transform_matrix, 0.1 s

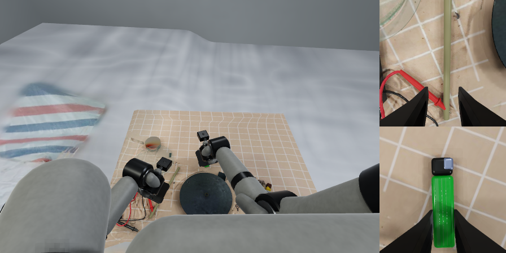R 540 -9 18, 39 14 -91, 31 -95 -1, 23. L 364 180 60, 20 -7 -98, -43 -90 -2, 33. Base. Camera 63 61 738, 69 0 -73, -1 -100 0
right matrix: 0.865 0.310 0.395 0.540 0.276 -0.951 0.142 -0.009 0.419 -0.014 -0.908 0.018; gripper: 0.023
left matrix: 0.882 -0.429 0.196 0.364 -0.423 -0.903 -0.074 0.180 0.209 -0.017 -0.978 0.060; gripper: 0.033
base: 0.000 0.000 0.000

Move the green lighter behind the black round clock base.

right matrix: 0.867 0.301 0.396 0.541 0.273 -0.954 0.127 -0.014 0.416 -0.002 -0.909 0.017; gripper: 0.000
left matrix: 0.883 -0.428 0.194 0.362 -0.423 -0.903 -0.071 0.180 0.206 -0.019 -0.978 0.059
base: 0.000 0.000 -0.001
